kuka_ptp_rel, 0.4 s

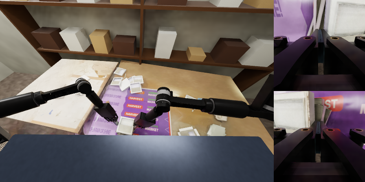R joints -27 69 -98 64 64 89, 315 9 97, 6 34 -94, -18 -92 -35, 0. L joints 20 43 -98 85 -70 142, 338 148 97, -18 -32 -93, -13 -93 34, 0. Torso joints 324. Base. Camera 110 -2 773, 61 1 -79, 1 -100 0

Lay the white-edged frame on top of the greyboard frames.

R: PTP_REL {A1 -2.67, A2 0.23, A3 1.40, A4 -2.45, A5 -0.68, A6 -0.20}
L: PTP_REL {A1 2.12, A2 0.85, A3 1.51, A4 1.73, A5 1.15, A6 0.94}
